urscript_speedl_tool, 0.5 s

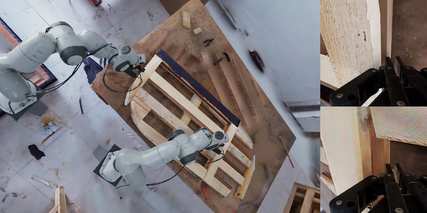R 1183 1311 -125, 60 76 -24, -60 62 50, 9. L 468 1358 468, 57 82 -7, -65 51 57, 10. Camera 1405, 42 90 12, 90 -43 0

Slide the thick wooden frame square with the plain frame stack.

speedl(in_tool([0.001, -0.015, 0.013, 0.03, -0.01, 0.00]), a=5) # right
rq_move(231) # right
speedl(in_tool([0.001, -0.017, 0.009, 0.01, -0.01, 0.00]), a=5) # left
rq_move(228) # left
